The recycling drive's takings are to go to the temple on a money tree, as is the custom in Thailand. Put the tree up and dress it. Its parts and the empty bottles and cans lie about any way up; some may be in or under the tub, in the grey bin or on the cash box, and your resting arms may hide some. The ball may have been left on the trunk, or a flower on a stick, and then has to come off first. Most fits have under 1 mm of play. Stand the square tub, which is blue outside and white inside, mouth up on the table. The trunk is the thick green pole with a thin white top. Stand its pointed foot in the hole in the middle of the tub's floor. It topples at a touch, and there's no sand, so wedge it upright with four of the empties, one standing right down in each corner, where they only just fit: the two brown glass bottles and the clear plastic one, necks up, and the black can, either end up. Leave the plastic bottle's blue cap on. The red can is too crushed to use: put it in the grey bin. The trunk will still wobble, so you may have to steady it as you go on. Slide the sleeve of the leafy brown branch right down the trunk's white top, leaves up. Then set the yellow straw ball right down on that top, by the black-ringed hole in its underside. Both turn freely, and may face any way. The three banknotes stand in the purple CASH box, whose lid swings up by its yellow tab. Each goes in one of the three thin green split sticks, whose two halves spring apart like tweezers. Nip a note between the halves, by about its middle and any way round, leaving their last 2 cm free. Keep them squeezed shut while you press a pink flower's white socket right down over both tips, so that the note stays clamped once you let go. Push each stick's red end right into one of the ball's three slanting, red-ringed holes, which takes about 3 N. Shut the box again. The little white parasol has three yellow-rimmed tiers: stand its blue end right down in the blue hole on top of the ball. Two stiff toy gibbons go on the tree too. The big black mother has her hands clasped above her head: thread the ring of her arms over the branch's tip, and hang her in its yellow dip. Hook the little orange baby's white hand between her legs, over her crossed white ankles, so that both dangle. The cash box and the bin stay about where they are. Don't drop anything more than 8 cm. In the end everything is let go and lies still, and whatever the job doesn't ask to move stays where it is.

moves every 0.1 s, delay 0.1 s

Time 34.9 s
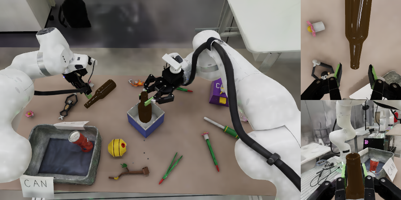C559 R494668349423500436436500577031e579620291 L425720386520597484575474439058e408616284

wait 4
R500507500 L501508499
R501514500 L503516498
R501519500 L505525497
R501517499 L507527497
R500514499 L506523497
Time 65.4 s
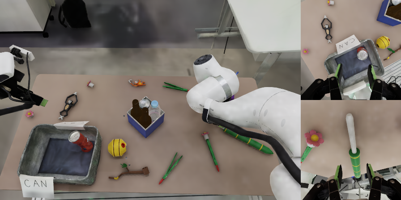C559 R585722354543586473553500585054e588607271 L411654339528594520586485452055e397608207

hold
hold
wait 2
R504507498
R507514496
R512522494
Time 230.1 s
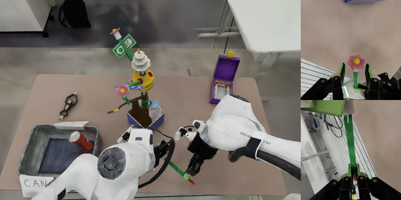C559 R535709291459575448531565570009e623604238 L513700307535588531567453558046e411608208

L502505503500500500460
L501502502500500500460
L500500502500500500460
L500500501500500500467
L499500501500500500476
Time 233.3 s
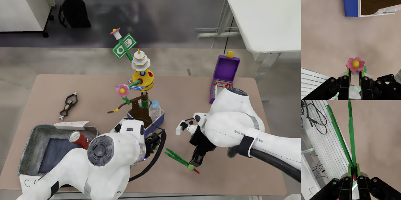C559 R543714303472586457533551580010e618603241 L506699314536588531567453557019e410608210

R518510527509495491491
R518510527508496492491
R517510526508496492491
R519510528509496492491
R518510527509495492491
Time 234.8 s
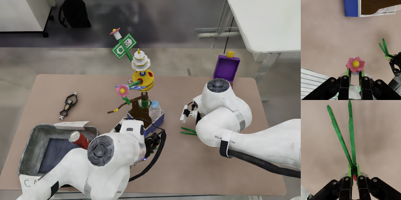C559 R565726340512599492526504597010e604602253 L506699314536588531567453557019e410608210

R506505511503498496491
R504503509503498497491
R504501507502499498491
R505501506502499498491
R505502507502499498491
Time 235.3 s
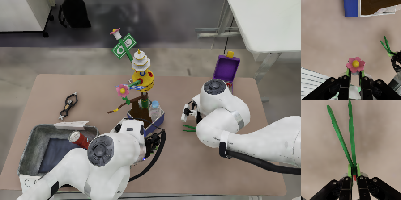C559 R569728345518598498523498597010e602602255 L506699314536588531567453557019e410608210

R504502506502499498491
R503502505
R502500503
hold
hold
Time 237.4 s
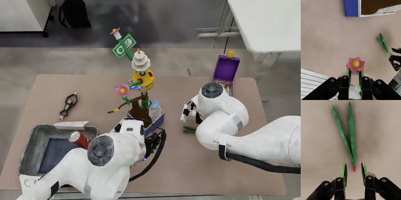C559 R568727347520598502522493597034e602602255 L506699314536588531567453557019e410608210

R495492500499498506512
R495499501500497511509
R493497501501497514500
R491493500501497516500
R490493500500496515500
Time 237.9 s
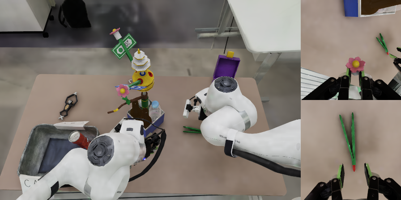C559 R565723348501600503518497598046e607602251 L506699314536588531567453557019e410608210

R490495501500496515500
R490495501501496515500
R495497501501498509500
R498500499
R498501500
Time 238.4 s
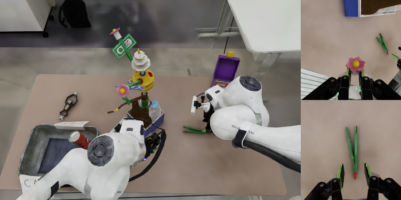C559 R562721348482598503514499599046e612602248 L506699314536588531567453557019e410608210

hold
hold
hold
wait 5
R499508501499500500500
R498517502498500500500
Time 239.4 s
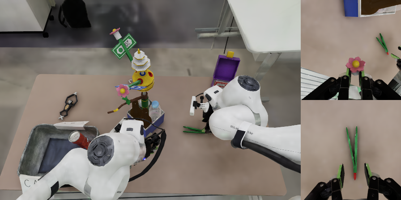C559 R562721348483599503514500599046e610602250 L506699314536588531567453557019e410608210

R496526503
R494528503498499501500
R494523501
R495518502
R497513502
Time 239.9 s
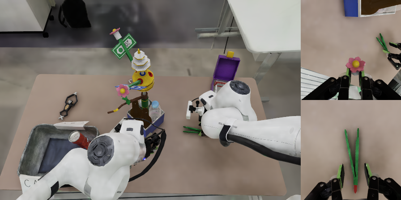C559 R560734349483599499514503599046e604602258 L506699314536588531567453557019e410608210

R498511500
R499506500501500501468
R498503500500500501468
R499500499500500501471
R499500499500500500481
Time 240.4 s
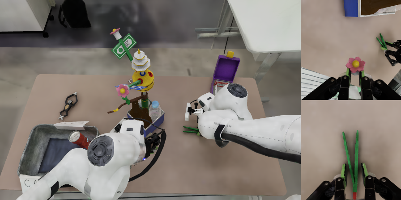C559 R559737349482598499514503599024e601603260 L506699314536588531567453557019e410608210

R500500500500500500490
hold
hold
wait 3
R500486500
R500472501
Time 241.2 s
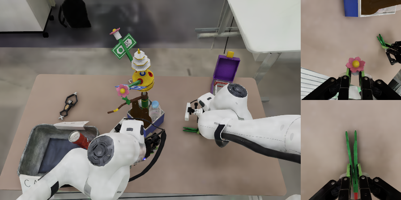C559 R559736349482598499514503599014e602602259 L506699314536588531567453557019e410608210

R504454503499500496500
R507450506498500492500
R510449511497500487500
R510449514497501486500
R514448519496501484500
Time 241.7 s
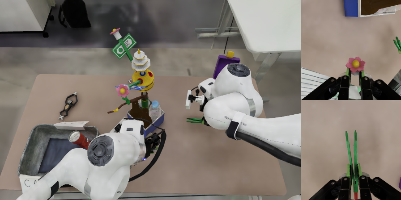C559 R562711353496600497514504599014e606602254 L506699314536588531567453557019e410608210

R516449522496500483500
R518454526495500481500
R518458528496501481500
R520463530496501481500
R521466531496501481500
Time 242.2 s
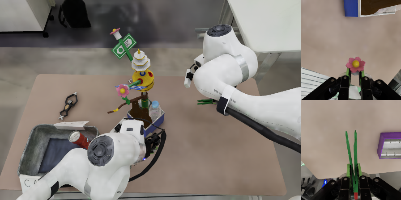C559 R571687366528596491516505599014e597604263 L506699314536588531567453557019e410608210

R521476530495500481500
R519482530496500482500
R513489522498500488500
R515492522498500488500
R519493525497500485500
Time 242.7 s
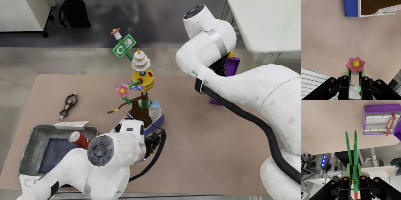C559 R578680378551585486517506598014e584611278 L506699314536588531567453557019e410608210

R515497522497500487500
R511504523497501487500
R517502523497501485500
R515501520498500488500
R511511520498500489500
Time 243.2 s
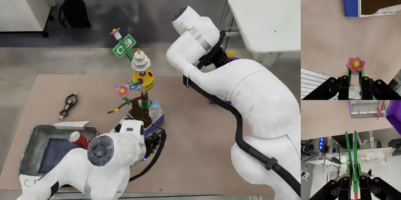C559 R587681392572567482519506598014e574622291 L506699314536588531567453557019e410608210

R513510519498500487500
R513509518498500487500
R510518519497500487500
R510514516498500488500
R511514516498500488500
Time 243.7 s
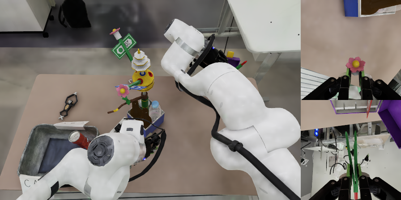C559 R593688400585549480520506598014e568636302 L506699314536588531567453557019e410608210

R508517513498500490500
R505511509499500493500
R504507507499500495500
R504507505499500495500
R504507505499500495500
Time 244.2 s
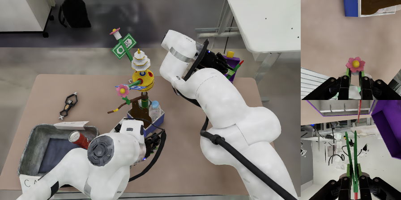C559 R596695404590537479520506598014e565646307 L506699314536588531567453557019e410608210

R502505504500500496500
R502503504
R503504504500500497500
R503506504499500496500
R502504503499500497500
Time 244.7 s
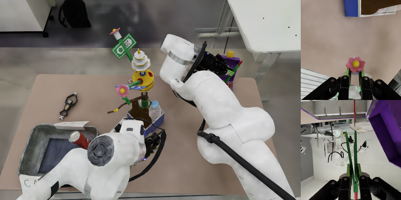C559 R597698406592533479520506598014e564651309 L506699314536588531567453557019e410608210

hold
R501497500
hold
hold
hold
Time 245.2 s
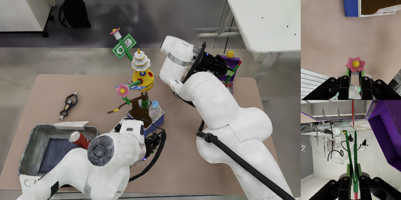C559 R597699406593531479521506598014e564653310 L506699314536588531567453557019e410608210

hold
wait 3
R501504502504500499500
R501508503507500498500
R501514502504500498500
R499516500
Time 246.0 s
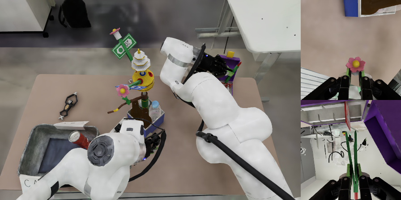C559 R597702407593531480521499598014e563654311 L506699314536588531567453557019e410608210

R497520501
R496524502
R497525502
R497524502
R497518501
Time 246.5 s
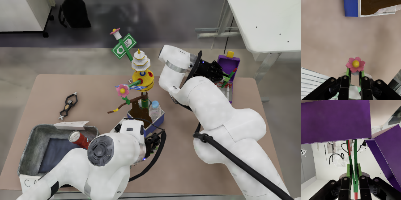C559 R596713408593530480521499598014e562659312 L506699314536588531567453557019e410608210

R497514501
R499507500501500501486
R500504500501500501486
R501501500500500500489
R500500500500500500491
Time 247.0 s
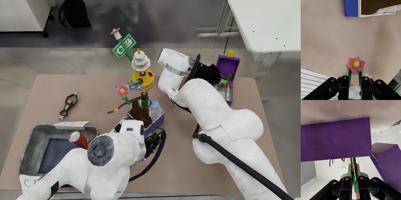C559 R595717408593531481521499598009e562661313 L506699314536588531567453557019e410608209

R500501500500500500491
R500500500500500500491
R500487500 L491490501501502499490
R500473500 L483481502502503498490
R499461500500500501491 L470468502502505496490
R497460500501500502491 L465462501503507496490
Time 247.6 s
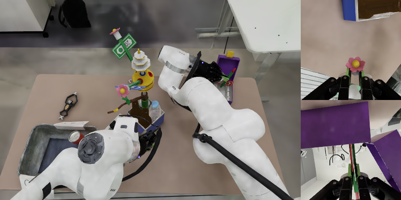C559 R595708408593531481521499598009e562658312 L499692316539586532568449553019e405610205

R495473499502500503491 L467465503503507496490
R493483499502500505491 L474472504503506497490
R493489499503500506491 L479478505503505497490
R496493500502500504491 L486485503501503498490
R494497499503500506491 L485484503502503498490
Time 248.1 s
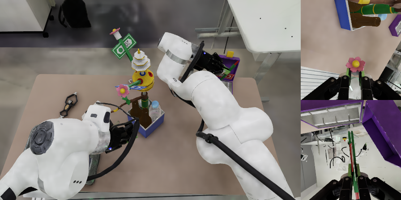C559 R592697408590540483521496598009e564650309 L486676318547582533569442544019e395614196

R490501499504500508491 L483480507503505498490
R487499499505500511491 L476473511504505496490
R493497499503501507491 L484484505502504498490
R494501500504501507491 L487486506503504498490
R491503501505500508491 L484482511504505498490
